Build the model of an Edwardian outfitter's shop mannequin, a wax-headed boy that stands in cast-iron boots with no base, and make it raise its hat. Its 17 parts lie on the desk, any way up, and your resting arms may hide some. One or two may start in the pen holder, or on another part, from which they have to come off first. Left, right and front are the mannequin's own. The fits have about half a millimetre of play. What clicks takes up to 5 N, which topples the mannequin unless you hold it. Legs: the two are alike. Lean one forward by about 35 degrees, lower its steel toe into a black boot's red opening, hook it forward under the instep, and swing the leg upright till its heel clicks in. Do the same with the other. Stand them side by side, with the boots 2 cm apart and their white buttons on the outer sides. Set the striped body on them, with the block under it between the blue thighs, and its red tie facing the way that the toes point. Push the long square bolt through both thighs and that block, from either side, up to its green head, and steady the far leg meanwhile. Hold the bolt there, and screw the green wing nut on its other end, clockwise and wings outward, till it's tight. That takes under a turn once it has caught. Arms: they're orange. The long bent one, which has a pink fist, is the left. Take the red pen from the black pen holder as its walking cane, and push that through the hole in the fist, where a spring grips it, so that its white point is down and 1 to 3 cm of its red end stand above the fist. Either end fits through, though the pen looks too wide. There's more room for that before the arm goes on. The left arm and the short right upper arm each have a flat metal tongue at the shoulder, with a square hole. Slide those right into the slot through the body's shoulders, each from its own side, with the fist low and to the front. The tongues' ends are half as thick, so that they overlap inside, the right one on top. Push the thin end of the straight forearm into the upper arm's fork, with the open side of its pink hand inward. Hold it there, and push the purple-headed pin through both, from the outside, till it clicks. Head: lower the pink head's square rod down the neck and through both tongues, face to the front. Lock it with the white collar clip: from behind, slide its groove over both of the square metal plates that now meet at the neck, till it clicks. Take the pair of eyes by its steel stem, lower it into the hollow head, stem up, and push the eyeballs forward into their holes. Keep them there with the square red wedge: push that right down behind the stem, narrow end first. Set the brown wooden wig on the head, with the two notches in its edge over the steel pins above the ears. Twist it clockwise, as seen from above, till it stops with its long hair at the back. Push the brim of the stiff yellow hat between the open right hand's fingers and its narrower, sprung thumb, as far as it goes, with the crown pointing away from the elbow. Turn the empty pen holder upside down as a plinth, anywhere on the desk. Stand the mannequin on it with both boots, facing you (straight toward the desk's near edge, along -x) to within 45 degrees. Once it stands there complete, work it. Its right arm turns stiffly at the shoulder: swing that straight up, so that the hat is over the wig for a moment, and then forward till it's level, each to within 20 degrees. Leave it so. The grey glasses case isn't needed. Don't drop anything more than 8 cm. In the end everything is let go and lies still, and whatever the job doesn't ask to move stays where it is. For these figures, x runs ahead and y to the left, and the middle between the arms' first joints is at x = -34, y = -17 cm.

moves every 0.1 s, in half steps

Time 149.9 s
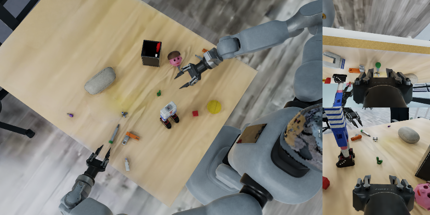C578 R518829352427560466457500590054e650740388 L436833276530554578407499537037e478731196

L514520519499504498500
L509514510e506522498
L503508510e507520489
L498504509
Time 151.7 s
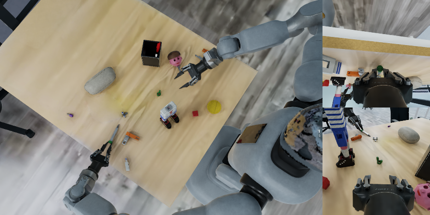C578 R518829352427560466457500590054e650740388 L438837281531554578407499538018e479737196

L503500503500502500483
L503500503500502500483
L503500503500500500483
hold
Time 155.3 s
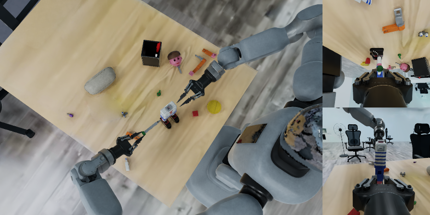C578 R518807320427527438435500576019e650744386 L481807288567550555436501577018e481724185

hold
R492502494
R486504489
R486502488
R489502491
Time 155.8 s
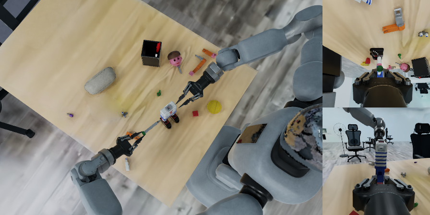C578 R517808318427527438435500576019e649746386 L481807288567550555436502577018e481724185

R489504491
R491502492
R491502492
R489504493
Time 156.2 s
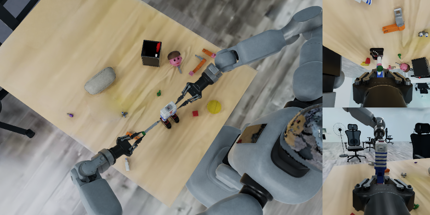C578 R515808317427527438435500576019e648747386 L481807288567550555436502577018e481724185

R492502494
R497502497
hold
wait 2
L504500505
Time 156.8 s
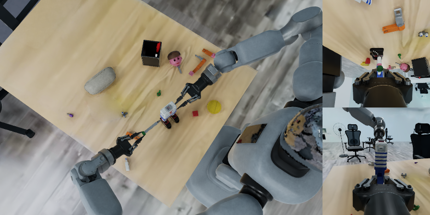C578 R514808317427527438435500576019e647748386 L480807288567550555436501577018e481724185

L507502508
L509502508
L511502509501498498490
L513502509
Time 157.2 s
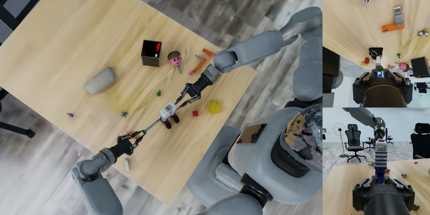C578 R514808316427527438435500576019e647748386 L481808290566550556435501576018e481724185

L512502507
L507500502
hold
hold
hold
hold
L500502500
L501502502
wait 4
L506500507
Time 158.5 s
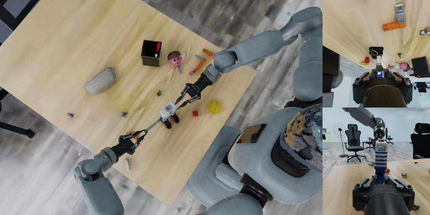C578 R514808316427527438435500576019e647748386 L483808290566549556435501576018e481725185

L512500511499498498490
L519500513
L521500513
L513498509
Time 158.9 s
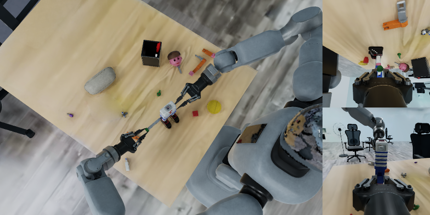C578 R514809317427527438435500576019e647748386 L484808292566550557434502575018e481725184

L516496510
L521496513
L524496516
R499498496 L526494517
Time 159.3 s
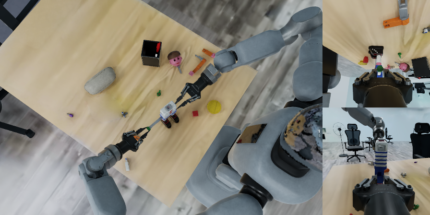C578 R514809317427527438435500576019e647748386 L487808294566549557434502575018e481725185

L521496513
L513496509
L511496507
L507496504
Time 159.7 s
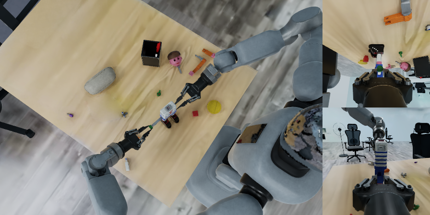C578 R514809317427527438435500576019e647748386 L488808295566549557434502575018e480725185

L505496503
L502496501
L502496501
L502496501
L502496501
L502496501
L502498501
L502498501
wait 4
L509498508
L514498512
L517498514
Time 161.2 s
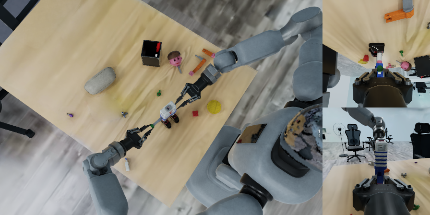C578 R514809317427527438435500576019e647748386 L491808297566549556434502575018e480725185

L512500511
L509500508
L509500508
L511500509
